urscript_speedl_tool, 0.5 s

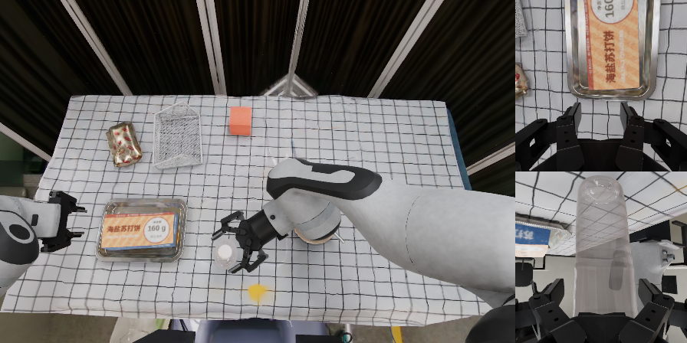R -78 734 64, -80 35 -48, 51 -1 -86, 85. L -444 706 138, 11 98 17, -1 17 -98, 46. Camera 855, 1 93 37, 100 -1 0

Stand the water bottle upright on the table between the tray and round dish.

speedl(in_tool([-0.041, 0.000, -0.125, -0.01, 0.00, 0.00]), a=5) # right
rq_move(1) # right
speedl(in_tool([0.000, 0.000, 0.000, 0.00, 0.00, 0.00]), a=5) # left
rq_move(117) # left
